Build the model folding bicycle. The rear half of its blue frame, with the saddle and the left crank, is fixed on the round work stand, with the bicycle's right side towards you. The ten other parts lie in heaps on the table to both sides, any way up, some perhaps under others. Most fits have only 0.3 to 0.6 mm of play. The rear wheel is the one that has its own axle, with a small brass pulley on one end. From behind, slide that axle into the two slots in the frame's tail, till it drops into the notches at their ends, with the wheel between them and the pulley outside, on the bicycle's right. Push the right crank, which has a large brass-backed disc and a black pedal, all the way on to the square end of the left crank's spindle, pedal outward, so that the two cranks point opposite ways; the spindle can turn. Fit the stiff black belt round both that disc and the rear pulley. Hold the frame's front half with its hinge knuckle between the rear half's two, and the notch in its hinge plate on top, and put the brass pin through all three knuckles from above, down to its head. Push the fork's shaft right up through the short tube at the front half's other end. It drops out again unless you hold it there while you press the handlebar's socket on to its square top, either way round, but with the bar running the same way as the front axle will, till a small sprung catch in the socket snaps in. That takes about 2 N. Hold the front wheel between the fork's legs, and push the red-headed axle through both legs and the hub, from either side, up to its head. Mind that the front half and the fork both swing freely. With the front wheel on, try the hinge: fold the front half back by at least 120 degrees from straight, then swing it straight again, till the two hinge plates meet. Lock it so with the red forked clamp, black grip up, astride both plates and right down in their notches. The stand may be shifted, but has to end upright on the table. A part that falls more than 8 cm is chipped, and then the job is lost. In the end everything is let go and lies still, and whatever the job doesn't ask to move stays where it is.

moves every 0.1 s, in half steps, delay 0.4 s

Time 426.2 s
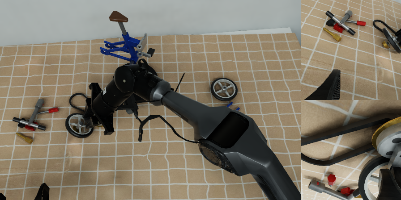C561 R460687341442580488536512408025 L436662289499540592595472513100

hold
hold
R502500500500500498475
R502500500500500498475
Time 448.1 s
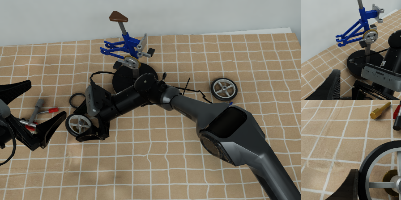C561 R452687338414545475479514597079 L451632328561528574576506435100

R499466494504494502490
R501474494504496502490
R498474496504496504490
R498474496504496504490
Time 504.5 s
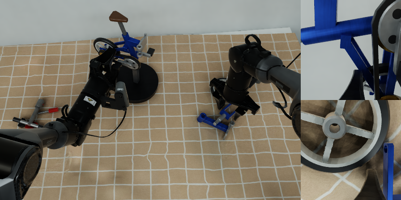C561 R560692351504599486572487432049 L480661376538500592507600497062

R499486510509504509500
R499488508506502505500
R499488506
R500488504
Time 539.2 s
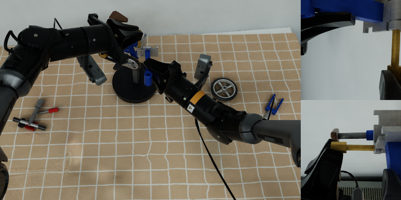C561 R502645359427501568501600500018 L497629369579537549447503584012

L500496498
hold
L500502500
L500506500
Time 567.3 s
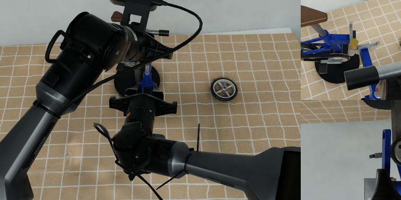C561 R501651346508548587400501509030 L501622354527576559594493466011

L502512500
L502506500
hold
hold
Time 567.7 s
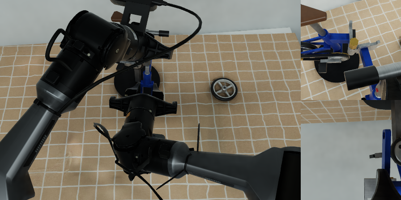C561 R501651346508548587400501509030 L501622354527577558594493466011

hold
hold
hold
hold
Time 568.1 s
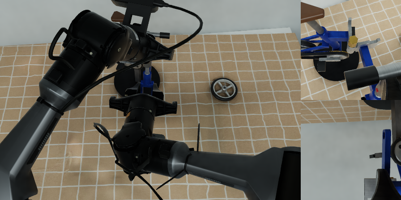C561 R501651346508548587400501509030 L502623354527578557594493466011

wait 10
L500502500
hold
L500502500
L500504498
L500506498
L502506498
L502502498
hold
hold
hold
hold
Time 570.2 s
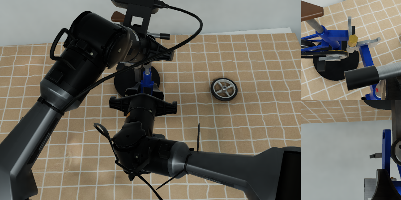C561 R501651346509548587400501509030 L502624354527578556594493466011

L500504498
L500506498
L500512496
L500518496
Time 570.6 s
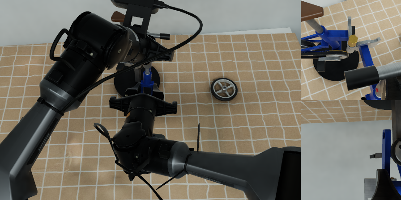C561 R501651346509548587400501509030 L502624354527578556594493466011

L500516496
L500506498
L500504498
L500502498
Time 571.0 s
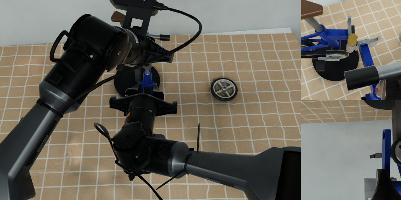C561 R501651346509548587400502509030 L502626353527578556594493466011

L500500500
L500502498
hold
hold
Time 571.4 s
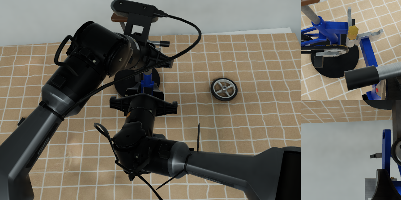C561 R501651346509548587400502509030 L502629353527579555594492466011

hold
hold
L500500500
L498496502
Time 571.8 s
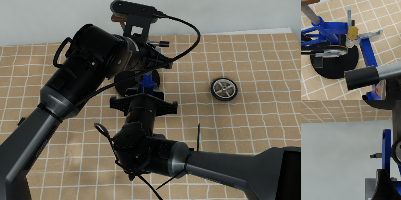C561 R501651346509548587400502509030 L502629353527578556594492466011

L498492504
L498488504
L498488504
L498490504
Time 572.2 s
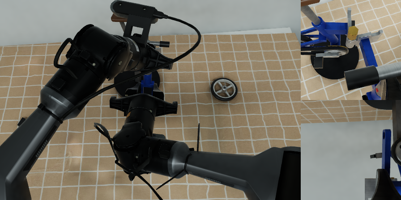C561 R501651346509548587400502509030 L502629353527578557594492466011

L498490504
L498490504
L498490504
L498490504
L500490502
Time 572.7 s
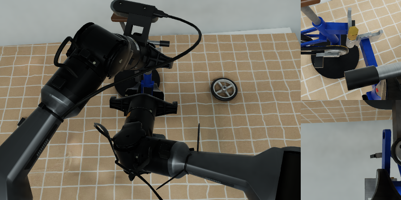C561 R501651346509548587400502509030 L502628353527578556594492466011

L500492502
L500492502
L500492502
L500492502
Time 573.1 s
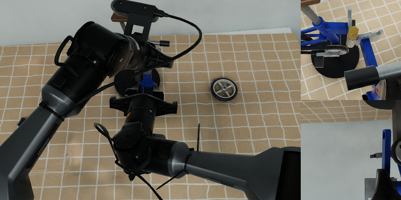C561 R501651346509548587400502509030 L502628353526579556594493466011

L500492502
L500494502
L500494502
L500494502
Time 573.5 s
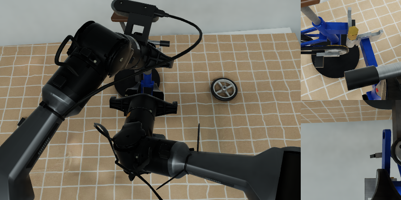C561 R501651346509548587400502509030 L502628353526579556594493466011

L500494502
L500494502
L500494502
L500494502
L500494502
L500496502
R500500500500500500529 L502502498500500500490
R500500500500500500529 L502506496498500502490
R500500500500500500524 L502506496498500502517
R502506504500502498505 L504506496498500500517
R502508504 L504506496498500500513
R502508504 L503518494
R502508504 L503524494494500503500
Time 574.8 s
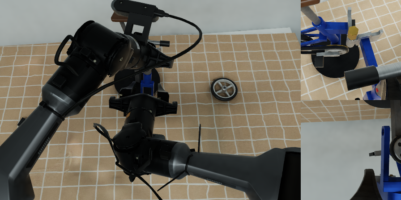C561 R501650346508548587400501509055 L502628353526579555594493466012

R500508502 L503524494494500503500
R500508502 L503524494494500503500
R500506502 L501522494494500503500
L500520496496500504500
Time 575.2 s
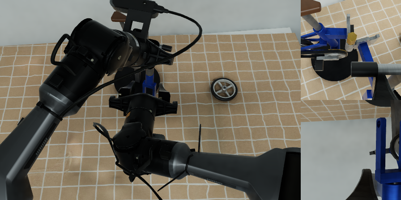C561 R501650346508548588400501509057 L502626353527577557594492466026

L500516498
L500512500
L500508500
L500506500
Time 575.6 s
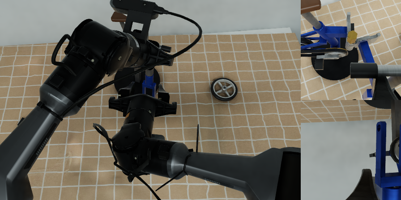C561 R501651346509548587400502509057 L502627353527578557594492466026

L500506500
L502504500
hold
hold
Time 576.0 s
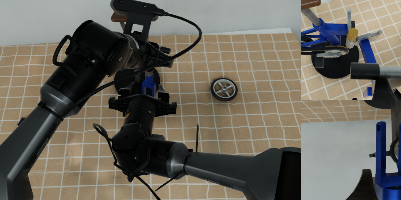C561 R501651346509548587400502509057 L502628353527579556594493466026

hold
hold
hold
R498498496500498500500 L498496498
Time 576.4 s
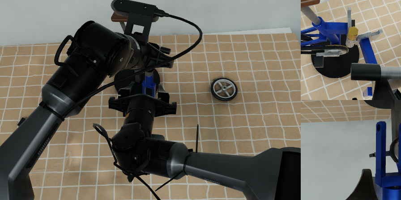C561 R501651346509548587400502509057 L502628353526579556594493466026

R497496492 L496494496
R496492483500496502500 L493490487
R497488477498494502500 L490484481
R506482466495496506500 L479482473500496498500
R516476462491496507500 L469478468501492494500
R546480463481502510540 L455490473493480491506
R572484466473508511540 L446504482489470489506
R595500479462516512526 L428530494482452484500
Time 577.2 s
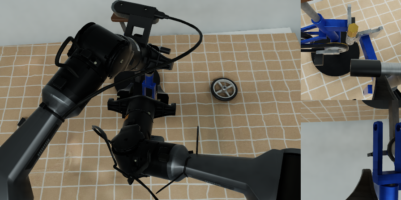C561 R500650345507548588400501508058 L502629352526579555594493466026

R610512492456522513506 L411550502476438481500
R611536515454530511500 L398566509472426479500
R604554528454532511500 L392574512470418477500
R596574545454536511500 L388576513470410477500
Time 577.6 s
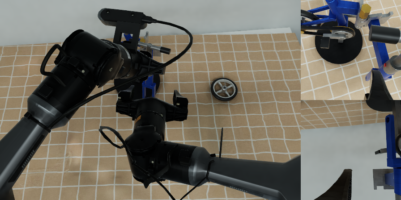C561 R507646339507555583401496510094 L496630347523581553596488477031

R590582557456540511500 L388582515472406477500
R583588566458540515500 L390588514472406479500
R579592567462540518500 L388594511472406481500
R575590569465540522500 L394590512476408483500
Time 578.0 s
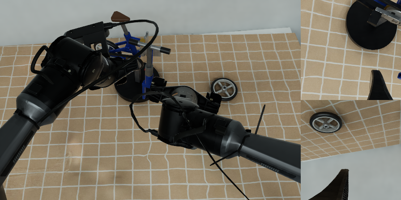C561 R526651343518573566405496531097 L480642348511588546596478520031

R573586569469540525500 L396586510480410484500
R563576562473534525500 L405580507481416486500
R554564552479528526500 L411574508485420488500
R536546538486518521500 L419568507487426490500
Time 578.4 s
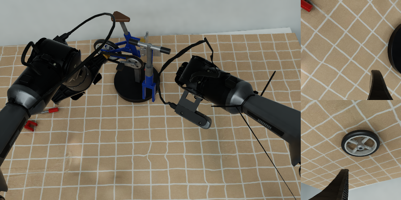C561 R542664354527587542416500555097 L463656350499594534569476568031

R521532529492512517500 L423564507489430493500
R504518515497506512500 L433554506491440493500
R495508507499502508500 L441544507494448495500
R491504505501500506500 L457526507498462498500
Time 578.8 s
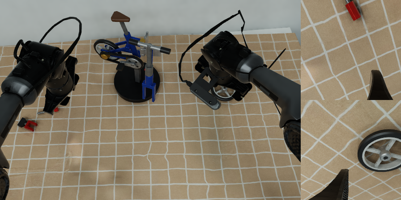C561 R554676364525594523429501571097 L448669351492597522529481594031

R491502505501500506500 L469516507500474498500
R492502503501500506500 L479506506500486498500
R492502503501500506500 L487500507500492500500
R494502503 L491496505
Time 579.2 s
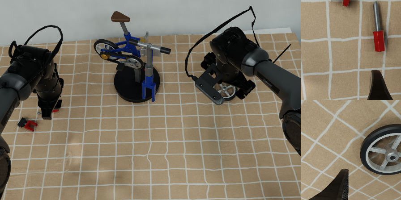C561 R557679366522596519433501574097 L438679351489599513496487599031

R496500502 L494494503
L494496501
L494496501
L494498499
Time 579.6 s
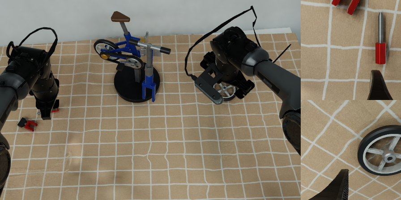C561 R556679367521596520433499574097 L435681352488599512488487598031

L494498499
hold
hold
hold
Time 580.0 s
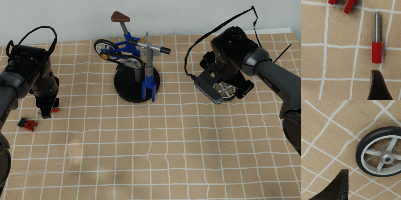C561 R555679367520596520433499574097 L435680353488599513487486598031

hold
hold
hold
hold
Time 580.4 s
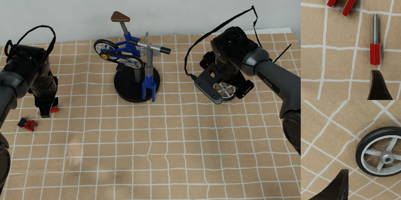C561 R555679367520596520433499574097 L435680353488598513487486598031

R504518502 L498516500496498500500
R506534505498498502500 L496534502494494499500
R509546507 L494544501490494501500
R510550503 L496542500490494501500
R508544501 L496534502490496501500
